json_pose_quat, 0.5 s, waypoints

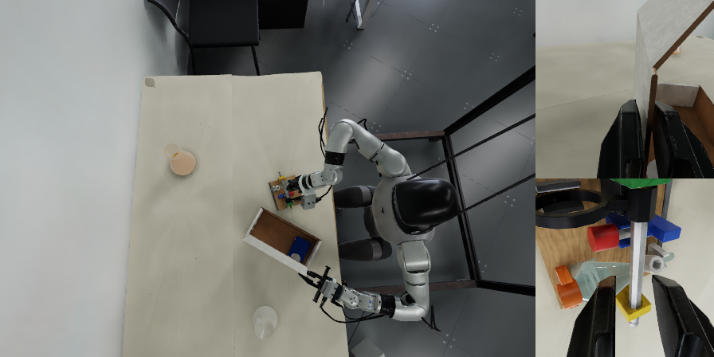R 306 -144 63, 49 -5 -87, 86 16 48, 22. L 311 160 144, 83 -56 -1, -56 -82 6, 8. Camera 417 89 1143, -2 -25 -97, -100 10 0
{"right": {"position": [0.306, -0.144, 0.063], "rotation": [0.212, 0.630, 0.733, 0.146], "gripper": 0.022}, "left": {"position": [0.311, 0.160, 0.144], "rotation": [0.228, 0.686, -0.189, 0.665], "gripper": 0.008}}

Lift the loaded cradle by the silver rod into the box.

{"right": {"position": [0.323, -0.143, 0.039], "rotation": [0.212, 0.630, 0.732, 0.149], "gripper": 0.021}, "left": {"rotation": [0.228, 0.687, -0.188, 0.664], "gripper": 0.007}}
